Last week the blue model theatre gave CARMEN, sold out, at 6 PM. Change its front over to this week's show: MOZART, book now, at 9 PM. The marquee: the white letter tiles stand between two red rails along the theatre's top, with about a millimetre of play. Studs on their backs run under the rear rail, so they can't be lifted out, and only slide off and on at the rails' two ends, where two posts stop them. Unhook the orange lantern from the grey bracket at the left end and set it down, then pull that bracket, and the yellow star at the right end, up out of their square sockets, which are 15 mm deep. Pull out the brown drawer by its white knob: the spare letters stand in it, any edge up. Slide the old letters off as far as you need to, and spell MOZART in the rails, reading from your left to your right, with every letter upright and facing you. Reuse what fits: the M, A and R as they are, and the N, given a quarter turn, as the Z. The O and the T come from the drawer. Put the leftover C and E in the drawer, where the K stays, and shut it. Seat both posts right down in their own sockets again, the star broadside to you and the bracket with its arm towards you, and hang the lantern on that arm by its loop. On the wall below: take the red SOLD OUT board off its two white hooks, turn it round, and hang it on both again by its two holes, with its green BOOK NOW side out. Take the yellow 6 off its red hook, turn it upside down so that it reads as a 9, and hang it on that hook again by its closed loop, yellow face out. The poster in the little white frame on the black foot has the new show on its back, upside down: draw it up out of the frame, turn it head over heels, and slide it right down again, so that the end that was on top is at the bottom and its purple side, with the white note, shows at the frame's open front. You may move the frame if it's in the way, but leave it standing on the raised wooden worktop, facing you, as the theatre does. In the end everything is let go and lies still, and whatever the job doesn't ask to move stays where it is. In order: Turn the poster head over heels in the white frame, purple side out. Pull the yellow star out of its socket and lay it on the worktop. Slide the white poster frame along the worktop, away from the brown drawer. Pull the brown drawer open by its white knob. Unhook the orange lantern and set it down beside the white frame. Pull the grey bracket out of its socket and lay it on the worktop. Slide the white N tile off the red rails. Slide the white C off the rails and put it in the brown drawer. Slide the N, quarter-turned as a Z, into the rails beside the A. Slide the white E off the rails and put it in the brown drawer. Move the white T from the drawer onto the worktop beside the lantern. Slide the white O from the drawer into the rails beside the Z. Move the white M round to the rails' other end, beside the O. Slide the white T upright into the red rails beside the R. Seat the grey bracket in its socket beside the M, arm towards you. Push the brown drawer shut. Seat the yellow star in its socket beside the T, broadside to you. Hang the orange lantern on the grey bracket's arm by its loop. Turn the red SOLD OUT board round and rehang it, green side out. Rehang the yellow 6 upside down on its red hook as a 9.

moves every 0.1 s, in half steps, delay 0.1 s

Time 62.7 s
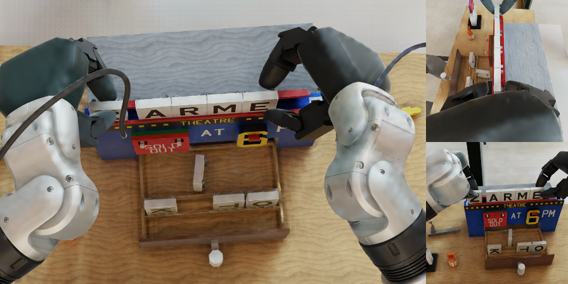C572 R517660314427568495493500600024e552647258 L475660311543590504492500600009e445640260

L517498500
L511498500
L506498500
L504500500
L504500500
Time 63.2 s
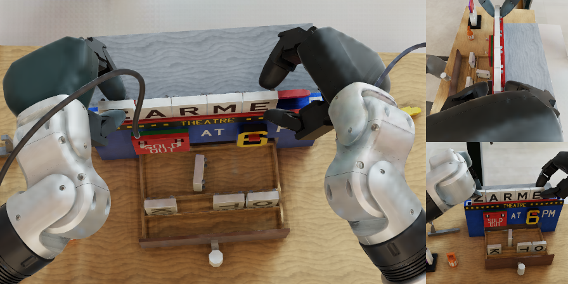C572 R517660314427568495493500600024e552647258 L477660311543590504492500600009e446640260

L504500500
L504498499
hold
hold
hold
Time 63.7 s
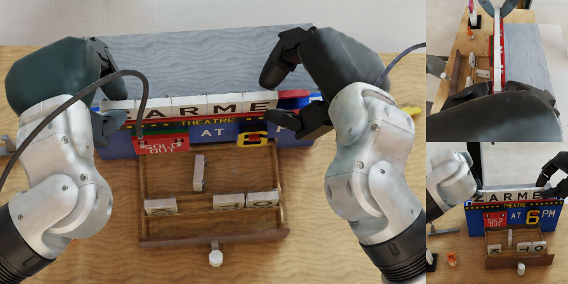C572 R517660314427568495493500600024e552647258 L477660311543590504492500600009e447640260

R500500500500500500474
R500500500500500500474
R500500500500500500483
R500500500500500500491
R500500500500500500491
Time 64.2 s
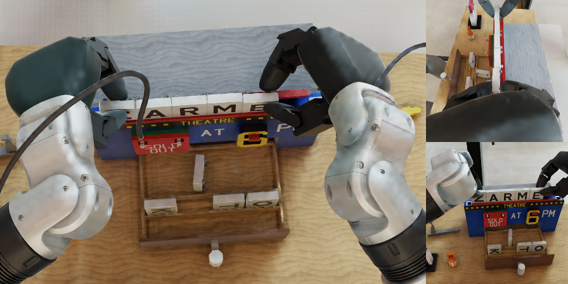C572 R517660314427568495493500600013e552647258 L477660311542590504492500600009e447640260

R500500500500500500491
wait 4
R504498500
R509494501
R529494502
R546496504
R564496505
R567496506
R569494506
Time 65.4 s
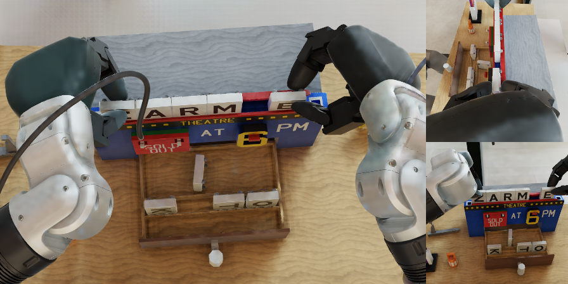C572 R526660314428569495494501600013e556646256 L477660311542590504492500600009e447640260

R573494506
R567490502506494498491
R558488499510488494491
R521486488525472482491
R493484481536460471491
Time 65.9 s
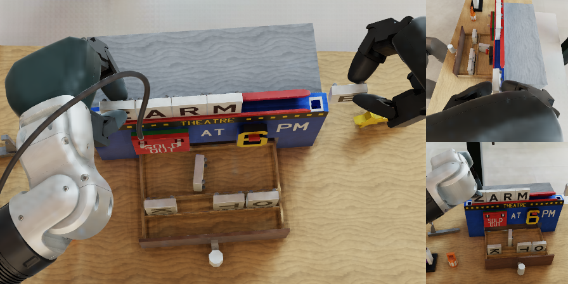C572 R540658315429570496492497600013e561644253 L477660311542590504492500600009e447640260

R468482474550448463491
R456478470556442461491
R448486464554442462491
R441490465555442464491
R440498467550448468491
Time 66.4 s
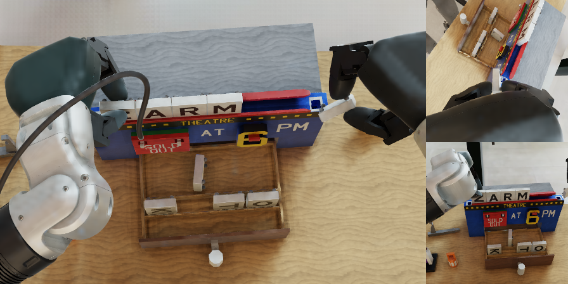C572 R534654309453588503450471582013e567646247 L477660311542590504492500600009e447640260

R443504468544452470491
R444510470543456473491
R444514472543456473491
R442522473546452469491
R441526474549448466491
